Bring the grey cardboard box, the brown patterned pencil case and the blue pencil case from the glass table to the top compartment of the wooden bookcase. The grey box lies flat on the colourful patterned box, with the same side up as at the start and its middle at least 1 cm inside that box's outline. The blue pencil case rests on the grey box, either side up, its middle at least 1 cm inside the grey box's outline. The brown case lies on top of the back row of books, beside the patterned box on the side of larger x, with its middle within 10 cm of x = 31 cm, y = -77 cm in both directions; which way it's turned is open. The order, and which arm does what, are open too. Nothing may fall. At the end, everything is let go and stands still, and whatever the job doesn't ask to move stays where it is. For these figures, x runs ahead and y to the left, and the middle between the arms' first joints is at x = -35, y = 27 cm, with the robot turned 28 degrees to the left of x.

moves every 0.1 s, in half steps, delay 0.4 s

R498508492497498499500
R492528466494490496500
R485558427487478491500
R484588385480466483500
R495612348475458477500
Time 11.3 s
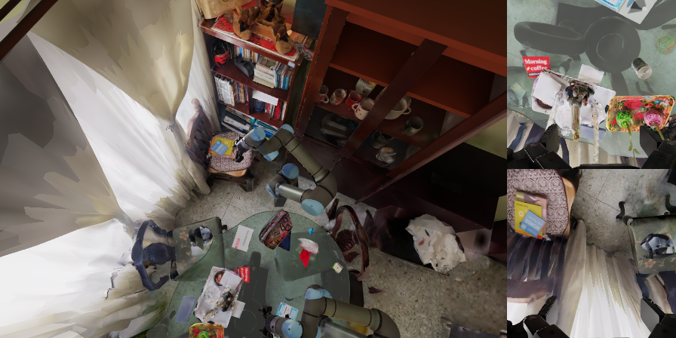C571 R465909413452588499503500400087 L503914184456590498503499400088

R514632316472452472500
R543644292472448467500
R576648282475444463500
R611646285477444460500
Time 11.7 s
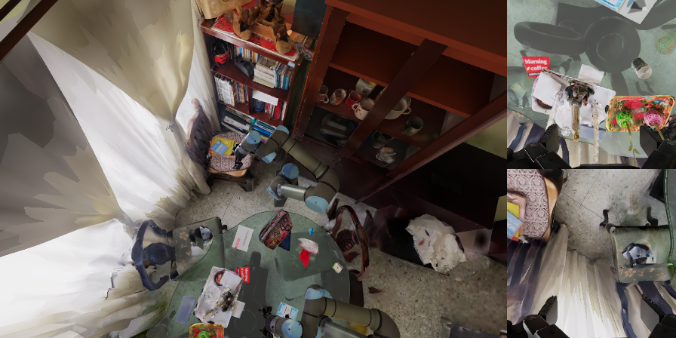C571 R463920399459590484517491402087 L503914184456590498503499400088

R642640298481444458500
R667630321485448456500
R678614351488450459500
R676596386493458463500
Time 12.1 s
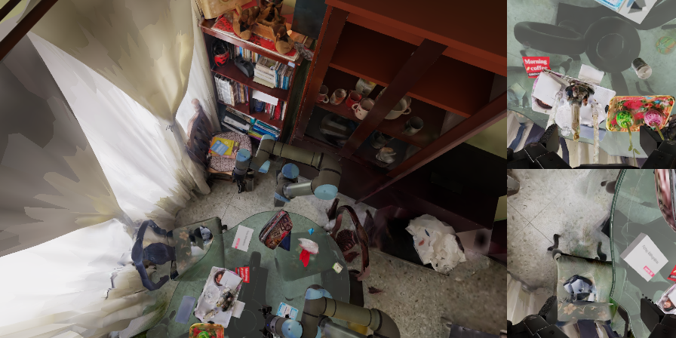C571 R472945362488591460544469416087 L503914184456590498503499400088

R658576418497464468500
R628556446501474475500
R581534470501482484500
R537516488499492494500
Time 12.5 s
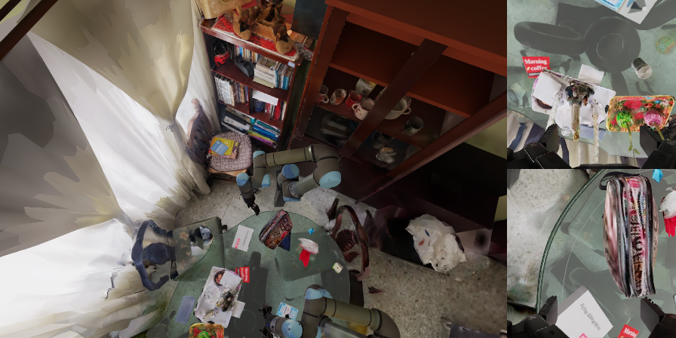C571 R501968331525585454557448436087 L503914184456590498503499400088

R510504497
hold
hold
hold
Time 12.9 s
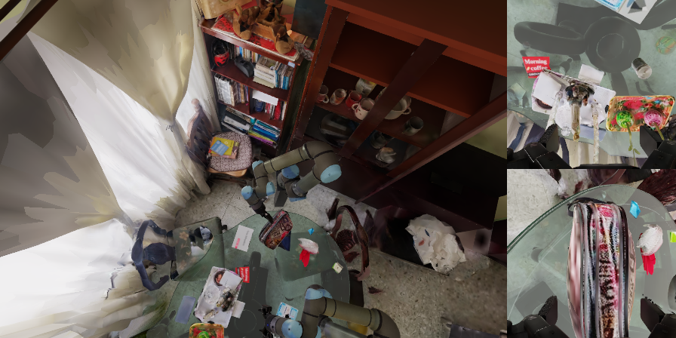C571 R522978322544580459558440445087 L503914184456590498503499400088

hold
R505508493
R512516487
R517522480
R512516485
R512518485
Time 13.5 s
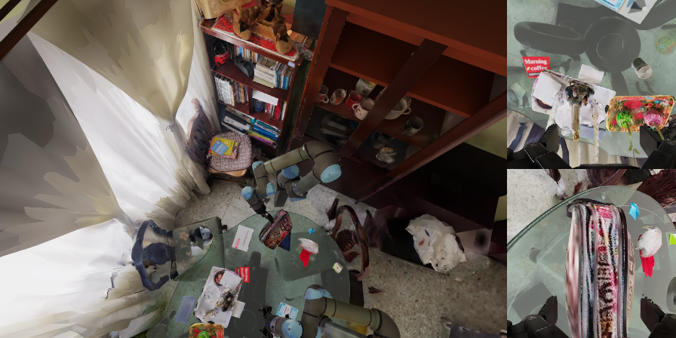C571 R522978322544580459559440446087 L503914184456590498503499400088

R513520487
R519526484
R513520487
R512520487
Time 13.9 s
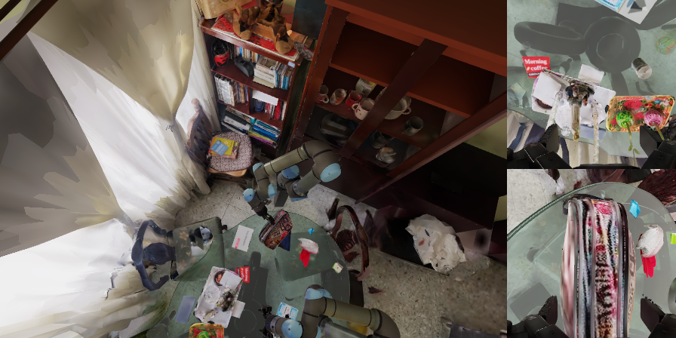C571 R525981319544580459559440446087 L503914184456590498503499400088

R512522487
R516526487
R512522489
R512520489
